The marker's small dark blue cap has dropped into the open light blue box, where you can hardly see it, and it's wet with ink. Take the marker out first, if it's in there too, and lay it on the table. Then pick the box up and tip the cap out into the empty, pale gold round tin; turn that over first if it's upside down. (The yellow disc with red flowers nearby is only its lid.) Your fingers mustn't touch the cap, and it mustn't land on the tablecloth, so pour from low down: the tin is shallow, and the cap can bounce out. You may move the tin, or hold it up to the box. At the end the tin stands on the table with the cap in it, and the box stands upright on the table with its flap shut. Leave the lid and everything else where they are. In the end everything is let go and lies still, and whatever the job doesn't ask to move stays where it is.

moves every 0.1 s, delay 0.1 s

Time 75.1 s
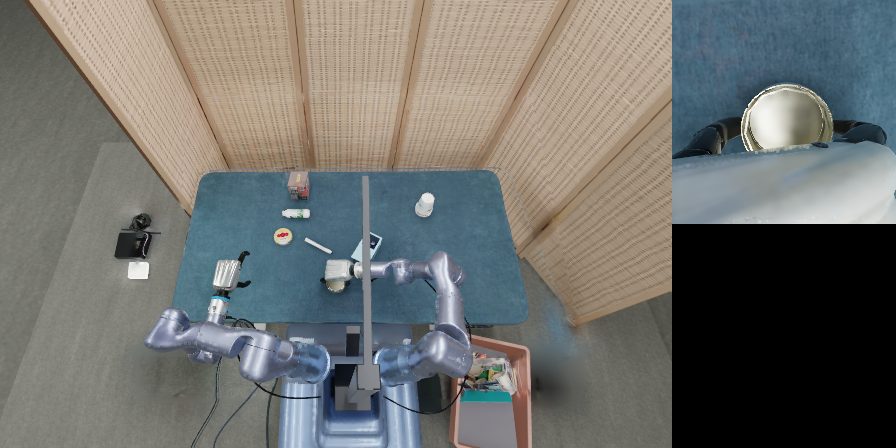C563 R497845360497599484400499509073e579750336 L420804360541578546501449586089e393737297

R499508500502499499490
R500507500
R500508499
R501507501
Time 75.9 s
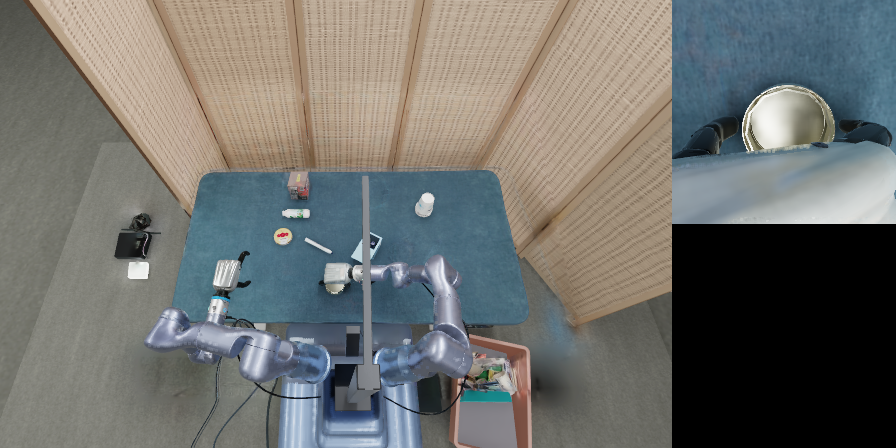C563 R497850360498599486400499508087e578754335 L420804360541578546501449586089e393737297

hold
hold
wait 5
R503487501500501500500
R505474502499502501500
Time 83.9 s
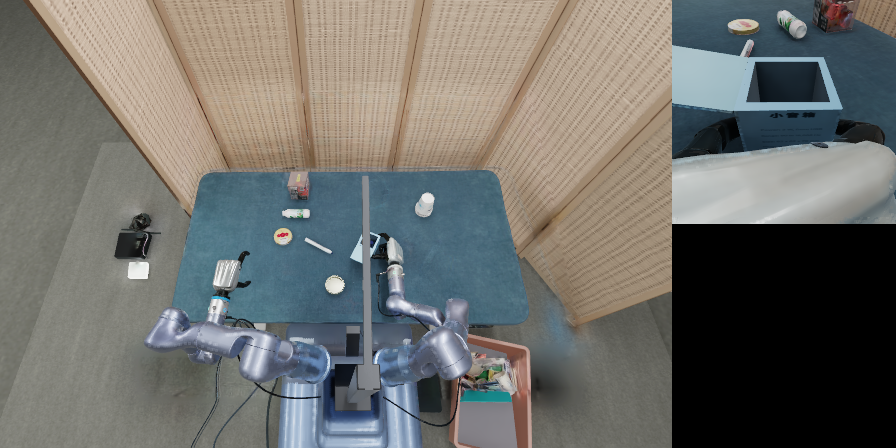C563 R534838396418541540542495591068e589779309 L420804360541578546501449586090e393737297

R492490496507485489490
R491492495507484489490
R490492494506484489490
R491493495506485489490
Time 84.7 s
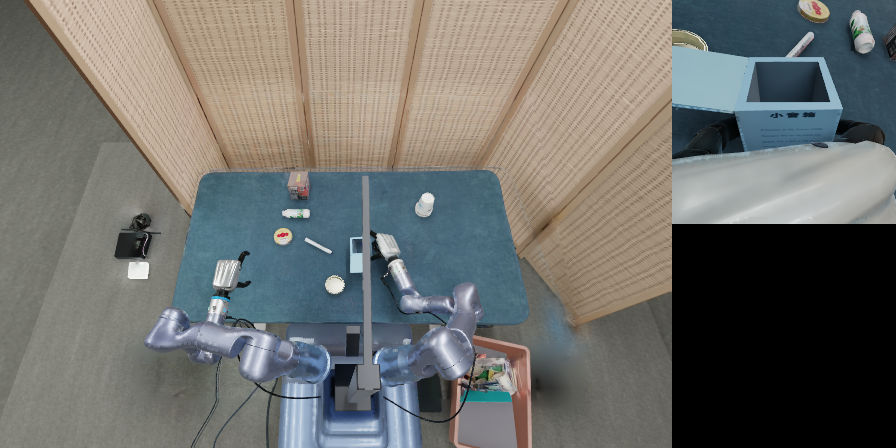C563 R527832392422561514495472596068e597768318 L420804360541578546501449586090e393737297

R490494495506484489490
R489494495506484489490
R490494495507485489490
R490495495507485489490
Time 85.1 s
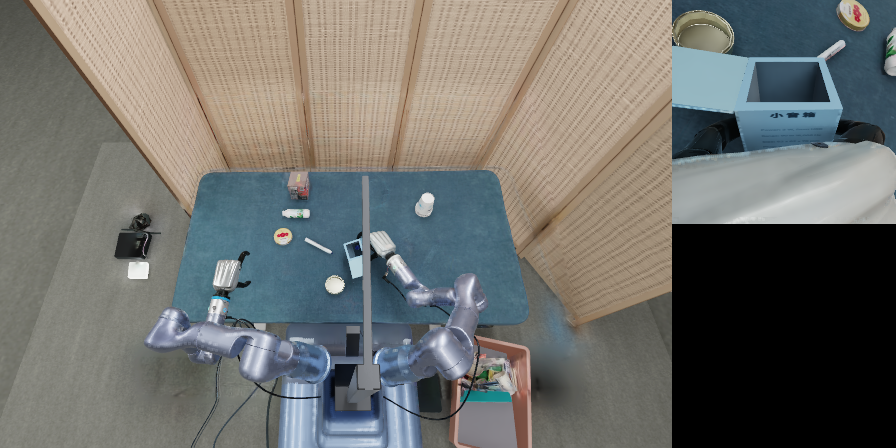C563 R522830390431572503469467589068e597761323 L420804360541578546501449586090e393737297

R490496495507485488490
R490495496506485489490
R489495495506485489490
R489496495507485489490
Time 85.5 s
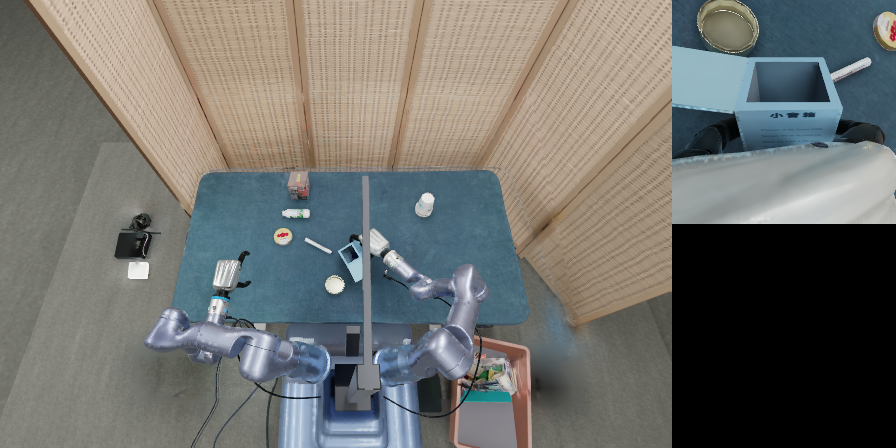C563 R518829388444583496446467577068e596754328 L420804360541578546501449586090e393737297

R489497495507485489490
R489497495506484489490
R489497495506485489490
R490497496507485488490
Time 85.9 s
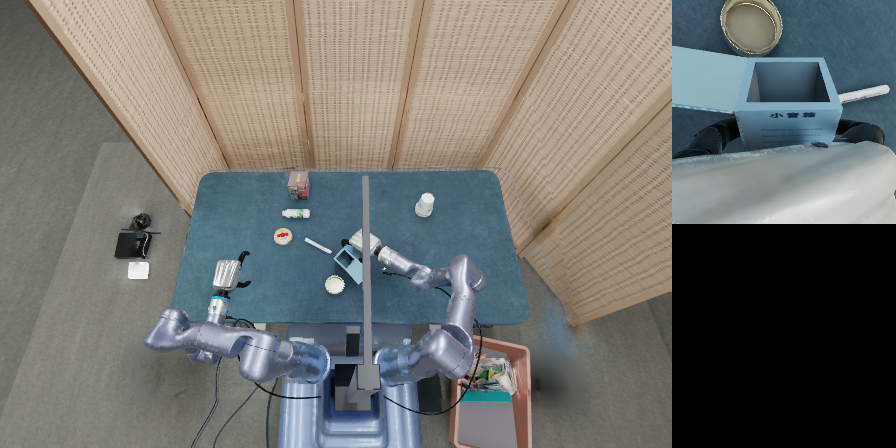C563 R513828385459591493425471560068e592747333 L420804360541578546501449586090e393737297

R489498495507485489490
R489498495507485489490
R489499495506485489490
R489499495507485489490
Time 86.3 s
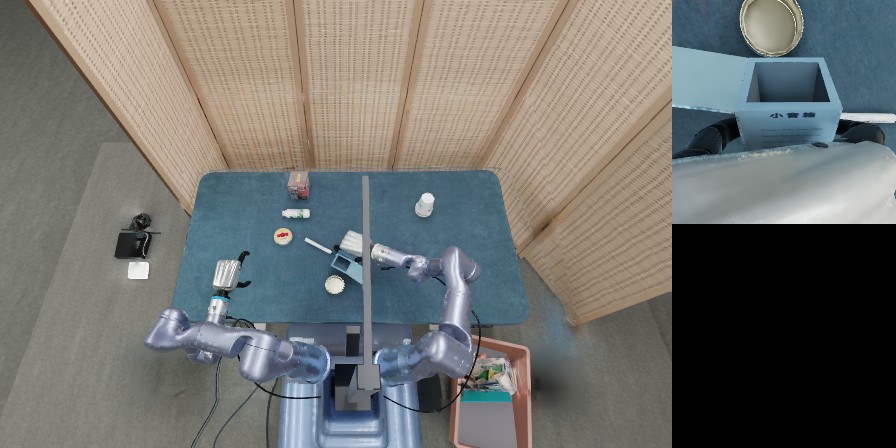C563 R508827382476597494410480540068e586740337 L420804360541578546501449586090e393737297

R489499495507484489490
R488499494506484489490
R488499495507485489490
R488500495507485489490
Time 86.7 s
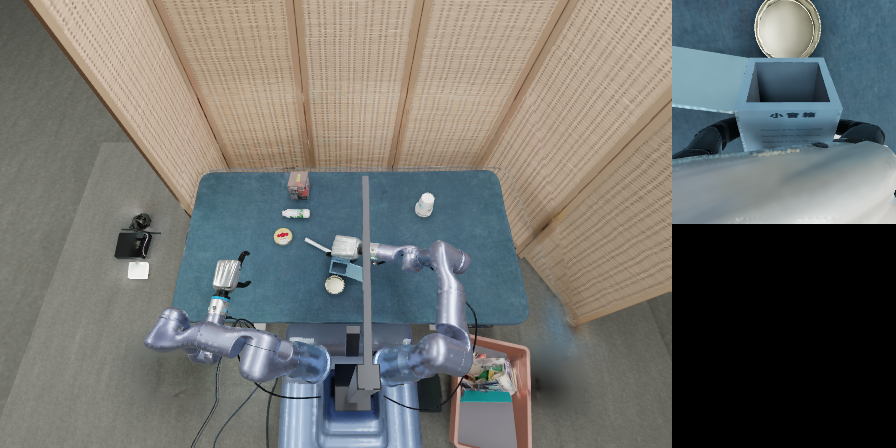C563 R502827379492600499402493517068e577734340 L420804360541578546501449586090e393737297

R490501495507486490490
R494501498505491493490
R495502496503493494490
R495502497503492494490
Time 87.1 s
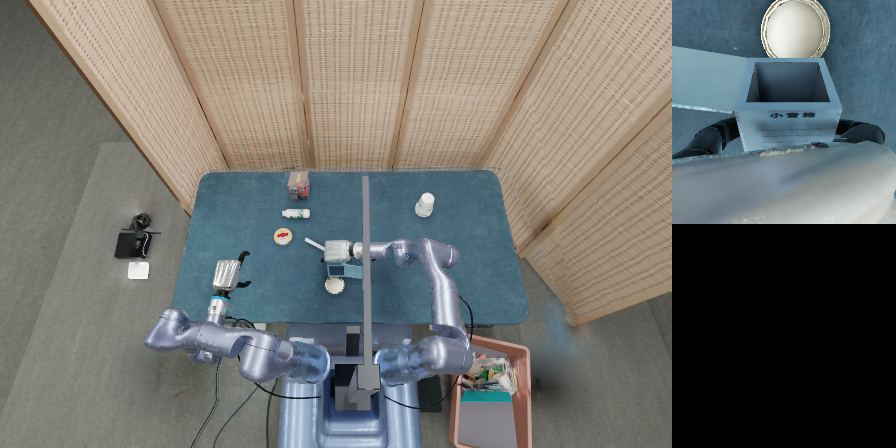C563 R499828377504600506400504500068e568729342 L420804360541578546501449586090e393737297

R493501496503492495490
R494500498503494496490
R495501497503494496490
R495501498503493495490
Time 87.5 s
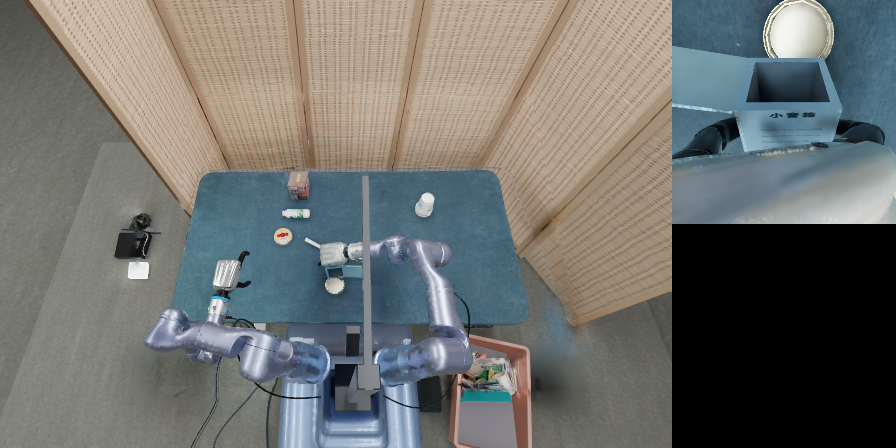C563 R496828376510599511401511491068e563727342 L420804360541578546501449586090e393737297

R496501498502494495490
R498500500502496498490
hold
hold
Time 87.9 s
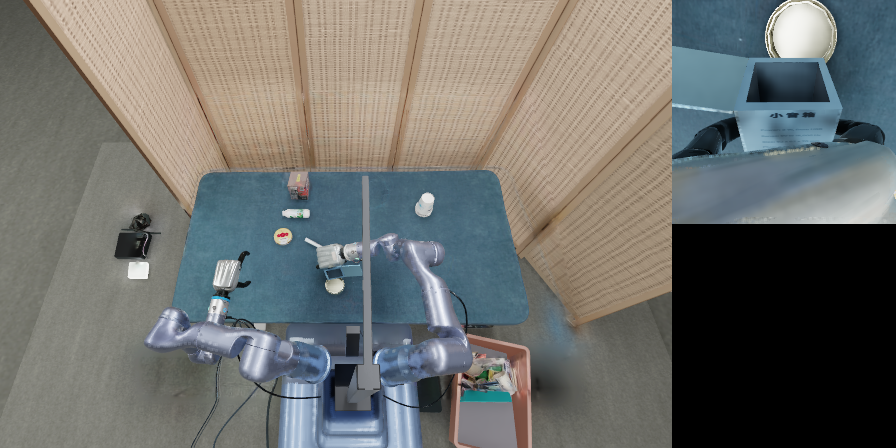C563 R494829375514598514403516485068e559726341 L420804360541578546501449586090e393737297

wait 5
R499502498505499501490
R498503495511499502490
R497505490512500503490
R497505488513499504490
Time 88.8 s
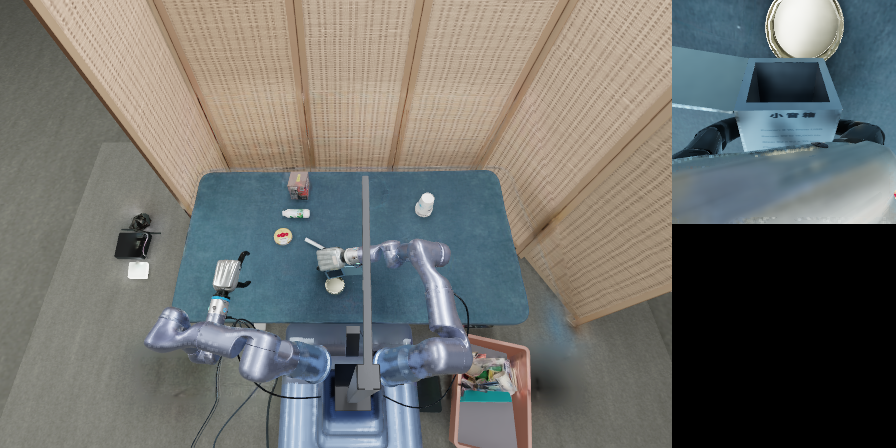C563 R494830375512595528403518483068e565729341 L420804360541578546501449586090e393737297

R498504488511500504490
R498502487508501504490
R497499489507500504490
R498499489506500504490
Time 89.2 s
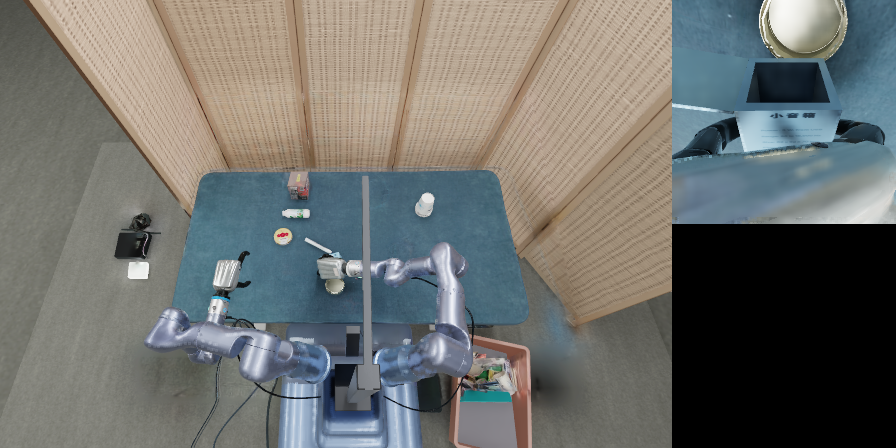C563 R494831373508587548403518484068e579740339 L420804360541578546501449586090e393737297

R498499491508499503490
R498498491508499503490
R499498491508499503490
R500499491508499503490
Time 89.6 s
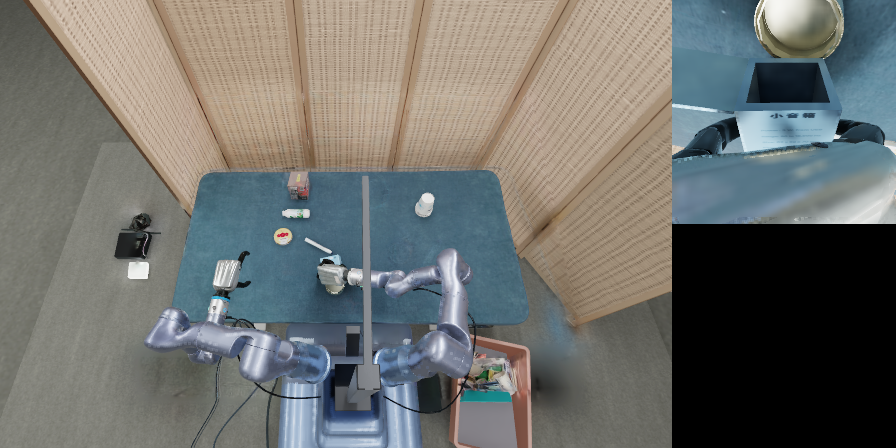C563 R494830370504580560403517484068e584746336 L420804360541578546501449586090e393737297

R500500491509499503490
R499499491509499503490
R499500491509498504490
R500499492509498504490
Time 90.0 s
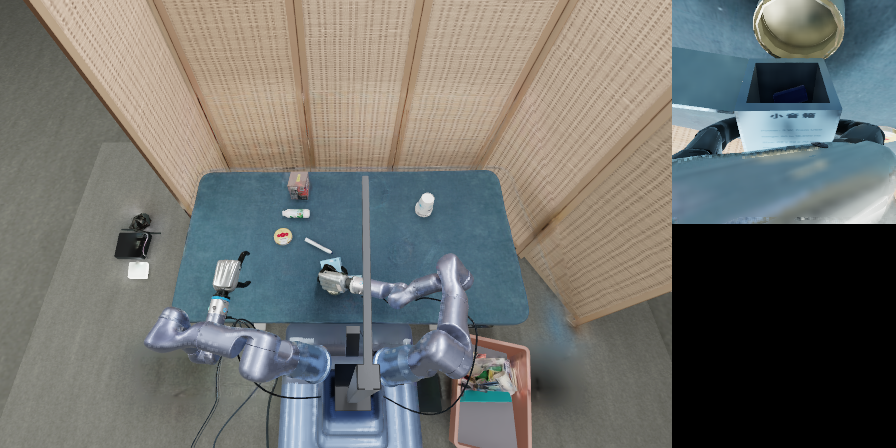C563 R494829367500570571403516484068e585752334 L420804360541578546501449586090e393737297

R501500493510498503490
R500500493510499503490
R500500493510498503490
R501500493510498503490
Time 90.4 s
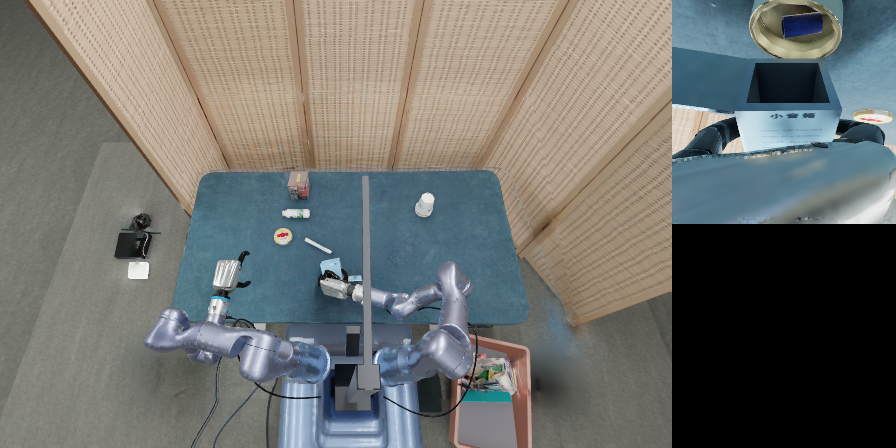C563 R494829365495558581402515483068e587759330 L420804360541578546501449586090e393737297

R502501494511498503490
R501501493510498504490
R500501494509499503490
R500500495508499502490
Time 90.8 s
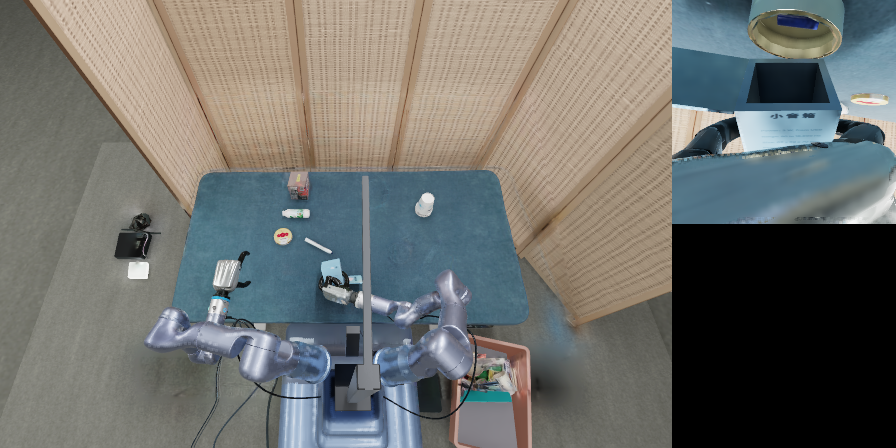C563 R495829362490545589402513483068e586765326 L420804360541578546501449586090e393737297

R500500497504499502490
hold
hold
R499499499
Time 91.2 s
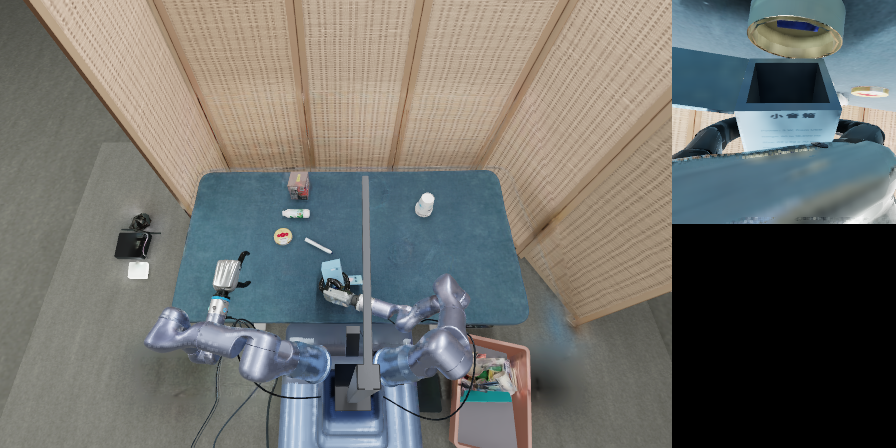C563 R495830361489540591402512483068e586767325 L420804360541578546501449586090e393737297

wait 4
R501499501496502503490
R503499503493503506490
R505497506491505509490
R506496508490506510490
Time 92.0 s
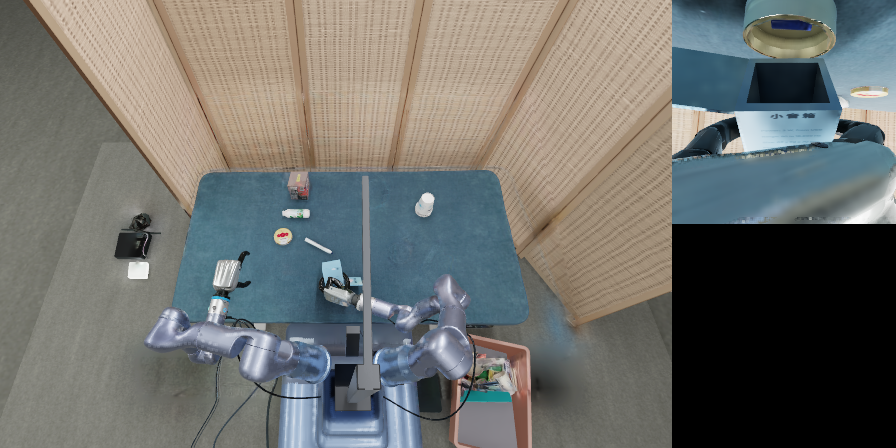C563 R496829362489546588401505485068e586768324 L420804360541578546501449586090e393737297

R506494507489507511490
R507492508489507512490
R508490508488507513490
R508489508488507512490
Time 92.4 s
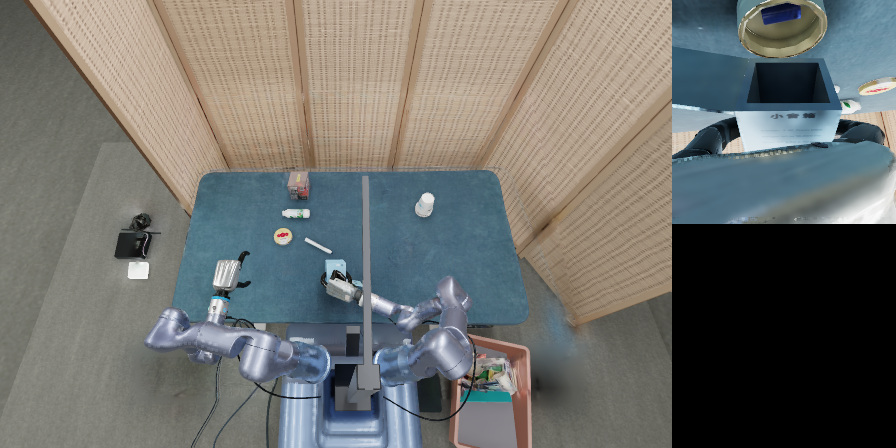C563 R498827364488559580401486495068e588768323 L420804360541578546501449586090e393737297

R507489507488507512490
R507489507488507512490
R509492508488507512490
R510495508488508512490
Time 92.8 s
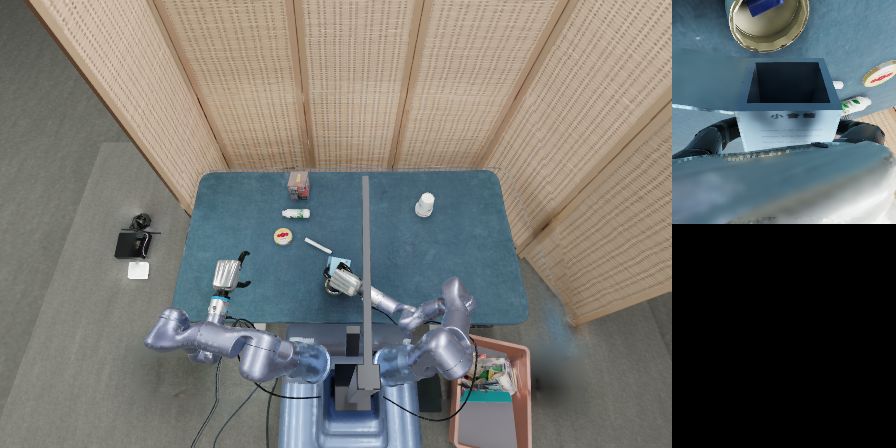C563 R501824366483570569406468509068e591768322 L420804360541578546501449586090e393737297

R511498509488508512490
R511500510488507512490
R513502512488507511490
R514504513488507512490
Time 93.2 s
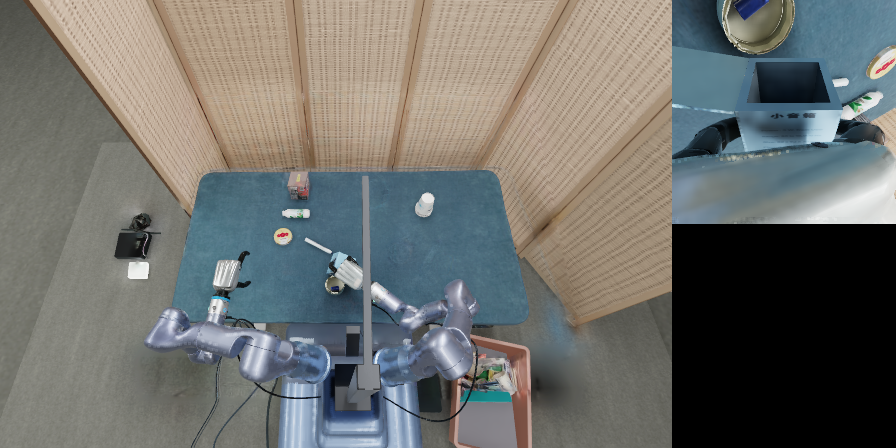C563 R505823369475579557414455525068e593769320 L420804360541578546501449586090e393737297

R515504513489508512490
R515504513489508511490
R514504512488507512490
R515504513488507511490
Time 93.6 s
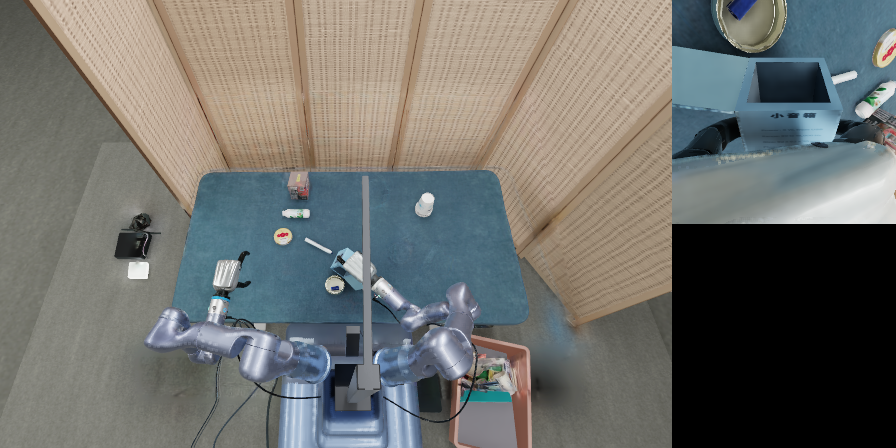C563 R510825374465583545427446542068e594770318 L420804360541578546501449586090e393737297

R515505513488507511490
R515505513488507511490
R515506513488508511490
R515506512488508511490
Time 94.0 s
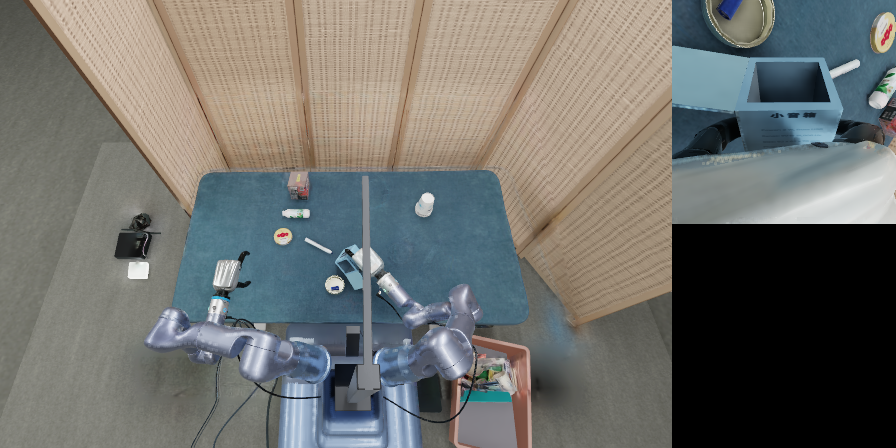C563 R516827378454582533442444559068e595770316 L420804360541578546501449586090e393737297

R515506512487507511490
R514506511487507512490
R515506512488507511490
R515507511488507511490
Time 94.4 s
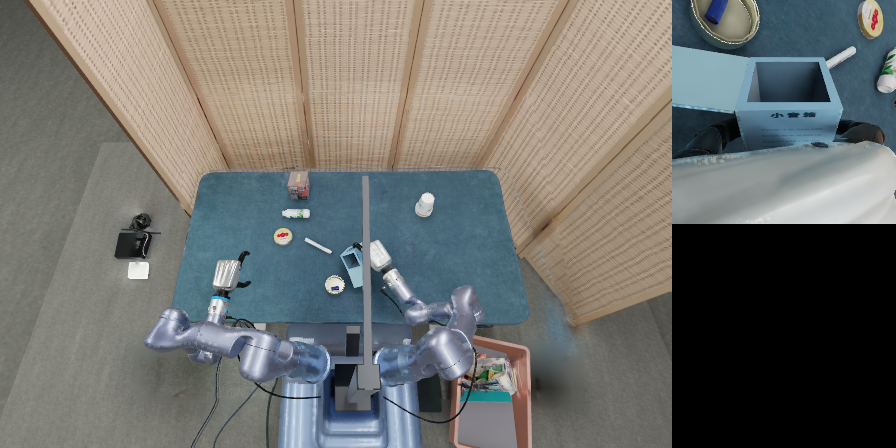C563 R521829382442578523458447574068e597770315 L420804360541578546501449586090e393737297

R515506512488507511490
R515507512487507511490
R515507511487507511490
R515507511488507511490
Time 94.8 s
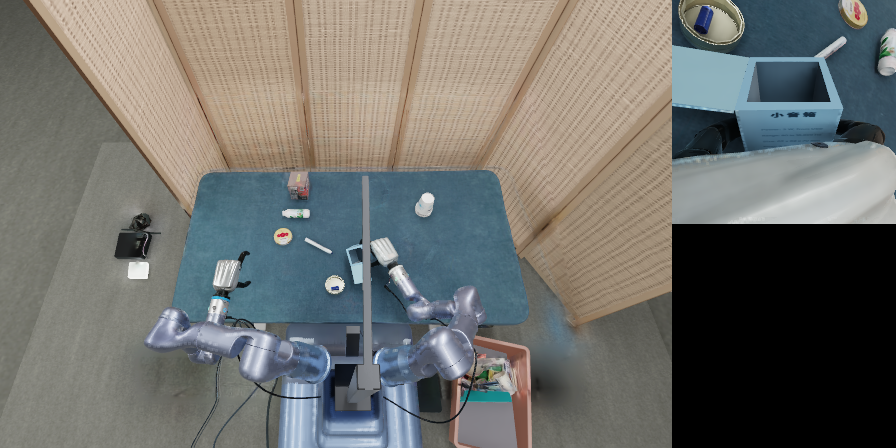C563 R526832386430570515475457586068e598770315 L420804360541578546501449586090e393737297

R515506511488507511490
R515506511487507511490
R515506511487507511490
R514507511488507511490
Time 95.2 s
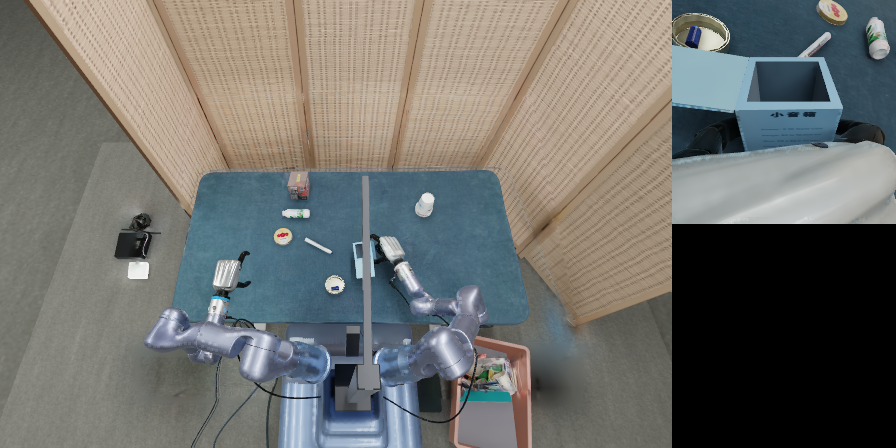C563 R531834390420559510490471595068e599768315 L420804360541578546501449586090e393737297

R514507510488507512490
R514507510487507511490
R513507510488507510490
R511506510490506510490
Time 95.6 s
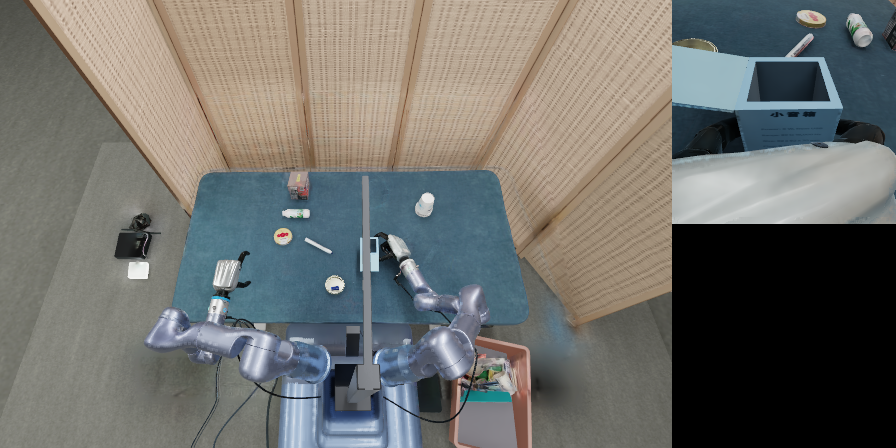C563 R537837393412546509504488599068e600767315 L420804360541578546501449586090e393737297

R506505506494503505490
R503506504497501502490
R501506503497501503490
R503508502497501502490
